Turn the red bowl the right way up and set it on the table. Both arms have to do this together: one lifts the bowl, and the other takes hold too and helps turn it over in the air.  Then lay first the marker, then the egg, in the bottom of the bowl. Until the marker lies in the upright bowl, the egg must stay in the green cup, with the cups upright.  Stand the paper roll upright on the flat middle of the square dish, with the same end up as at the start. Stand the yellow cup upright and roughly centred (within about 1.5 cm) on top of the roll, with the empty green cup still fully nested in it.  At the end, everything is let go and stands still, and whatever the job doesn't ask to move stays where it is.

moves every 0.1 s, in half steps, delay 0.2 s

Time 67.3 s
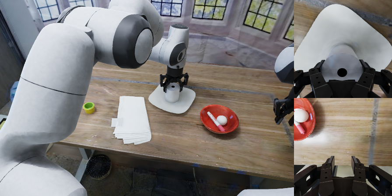C542 R618630361500600500599500484036e571508269 L531662439500600500600500509067e475545349

L500500496
L500498496500500500518
L500498496500500500518
L500498496500500500518
L498498496500500500513
L498478498500500500505
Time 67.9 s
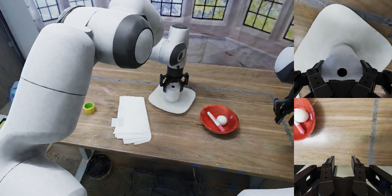C542 R618630361500600500599500484036e571508269 L531662439500600500600500509076e475545349

L498460498
L486424495
L471394490
L420406474
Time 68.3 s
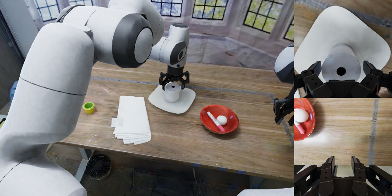C542 R618630361500600500599500484036e571508269 L531660440501600501600499509085e475544348

L374432463
L333472449
L313500440494502500500
L310514438
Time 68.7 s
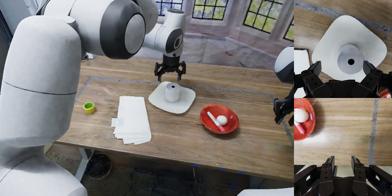C542 R618630361500600500599500484036e571508269 L522647440499600502599501510085e470535343

L318518436498502494500
L324516435498504494500
L328512437500504494500
L330510439500504494500
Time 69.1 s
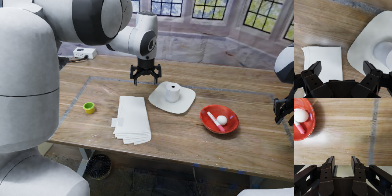C542 R618630361500600500599500484036e571508269 L493649434497600500599503511085e460527338

L333510443502504494500
L333510445502504494500
L333510447502504494500
L337512449502504494500
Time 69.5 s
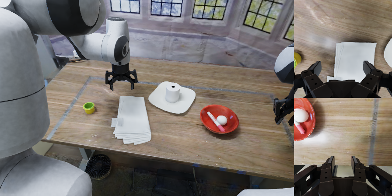C542 R618630361500600500599500484036e571508269 L465651428498600499599503511085e451521333

L343512452502504496500
L368518459502504496500
L392522466502504496500
L437532477504504496500
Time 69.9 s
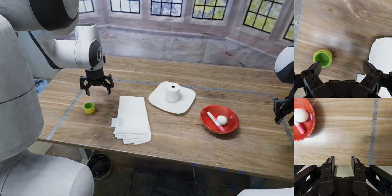C542 R618630361500600500599500484036e571508269 L438653421498600498599502511085e444519330

L471540488504506496500
L496532496502506496500
L504526502502504496500
L504520506
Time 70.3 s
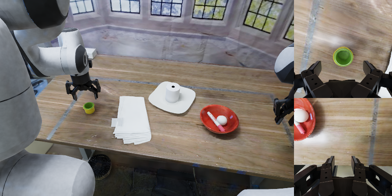C542 R618630361500600500599500484036e571508269 L426657417499600499599502511085e440518329

L504514506
L504514506
L504514506
L504512504
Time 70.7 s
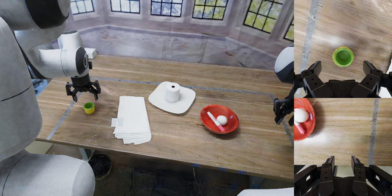C542 R618630361500600500599500484036e571508269 L427658417499600499599501511085e440519330

L500510502
L498506502
hold
hold
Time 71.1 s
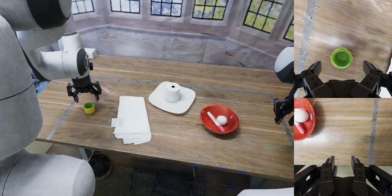C542 R618630361500600500599500484036e571508269 L427660417500600500600500510085e440520331

L500496502
L502496502
L502496502
L500496502
L500496502
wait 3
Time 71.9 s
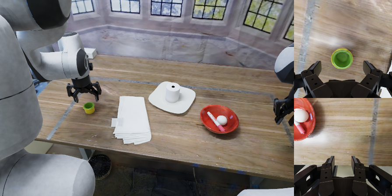C542 R618630361500600500599500484036e571508269 L427660417500600500600500509085e440520332

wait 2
L498516498498500500490
L498532500498500500490
L498548500498500500493
L496562502
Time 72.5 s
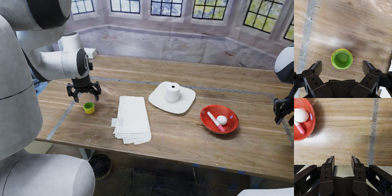C542 R618630361500600500599500484036e571508269 L427660418500600500600500510079e440520332

L496560504
L496554506
L498538508
L499524510
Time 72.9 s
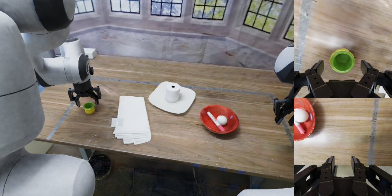C542 R618630361500600500599500484036e571508269 L427666416500600499599500510075e440522335

L499514510
L499508510
L496508508
L498508506
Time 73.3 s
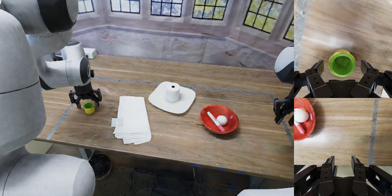C542 R618630361500600500599500484036e571508269 L427669417500600499599500510075e440524338

L498508504
L500506502
hold
hold
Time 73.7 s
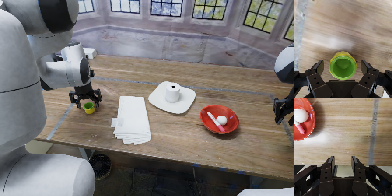C542 R618630361500600500599500484036e571508269 L427670418500600499600500510075e440524339

hold
hold
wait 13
L500498498500500500460
L500496498500500500460
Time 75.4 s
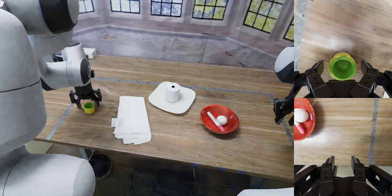C542 R618630361500600500599500484036e571508269 L427670418500600499600500509075e440525339

L500496498500500500460
L500496498500500500460
L500496498500500500460
L500498498500500500460
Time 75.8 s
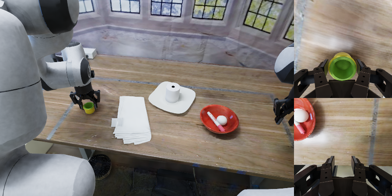C542 R618630361500600500599500484036e571508269 L427670418500600499600500509051e440525339

L500498498500500500460
L500498496500500500460
L500480496500500500460
L500460496
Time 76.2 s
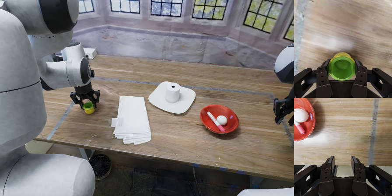C542 R618630361500600500599500484036e571508269 L427670418500600499600500509045e440525339

L520430499
L542404500
L591410509
L633424517
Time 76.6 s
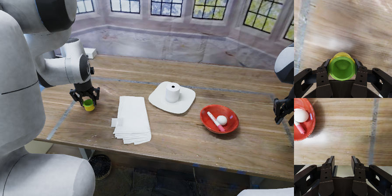C542 R618630361500600500599500484036e571508269 L428665419501600501600499509045e441523336

L661444523
L672460529496500504490
L670468535496498506490
L662470539496498506490
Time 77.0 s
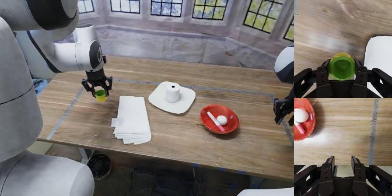C542 R618630361500600500599500484036e571508269 L447652422503600501600497508045e445518329

L659472544496496506490
L657476550496496506490
L659480554496496508490
L661484555496498508490
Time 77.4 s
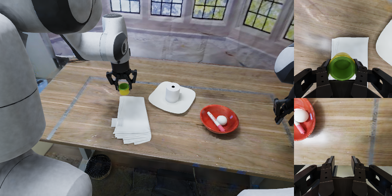C542 R618630361500600500599500484036e571508269 L474645426503600501600497508045e452519328

L661486555496498508490
L659486558496496508490
L649488556496496508490
L639490557498496508490
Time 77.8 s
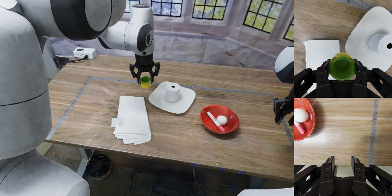C542 R618630361500600500599500484036e571508269 L500639430504600501600496508045e459522331

L625498553498496508490
L617504552498496508490
L588534541499496510490
L566560533499496510490
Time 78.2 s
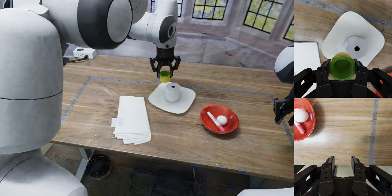C542 R618630361500600500599500484036e571508269 L521635435504600500600496508045e467528336

L535578524499496510490
L515582517498496508490
L503570516500496508490
L503556516504498506490
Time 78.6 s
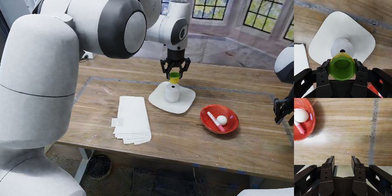C542 R618630361500600500599500484036e571508269 L531640437503600499600497508045e472534341

L503536518504498506490
L503522516504498506490
L503514516504498506490
L503512516506498504490
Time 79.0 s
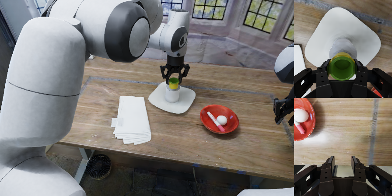C542 R618630361500600500599500484036e571508269 L530647437502600497600498508045e473537343

L503512516504498504490
L503514516504498506490
L503514514504498504490
L505512510
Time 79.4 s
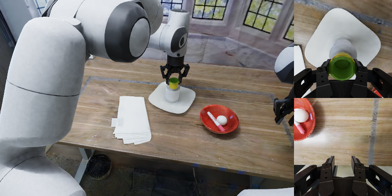C542 R618630361500600500599500484036e571508269 L530647437502600498600499508045e474538343

L506508506
L504502502
hold
hold
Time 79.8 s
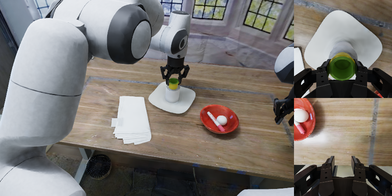C542 R618630361500600500599500484036e571508269 L531649439500600500600500509045e474539344

hold
hold
hold
L498500500500500502538
L498498500500500502538
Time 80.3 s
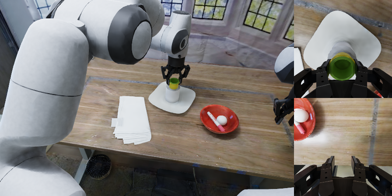C542 R618630361500600500599500484036e571508269 L531649439500600500600500509045e474539344

L498498500500500500538
L498498500498500500531
L498480498498500500523
L500460498498500500515
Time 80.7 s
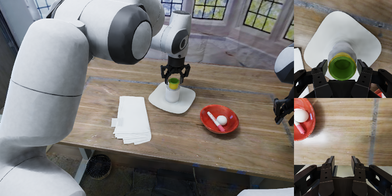C542 R618630361500600500599500484036e571508269 L531649439500600500600500509064e474539344

L498424492498500500507
L493392484
L473376453
L456374424
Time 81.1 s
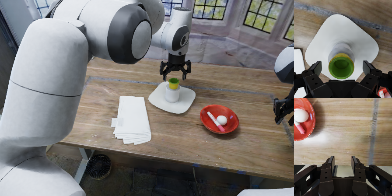C542 R618630361500600500599500484036e571508269 L531644440500600501600500509083e474538343

L442396399
L432420382
L436448387
L443466401
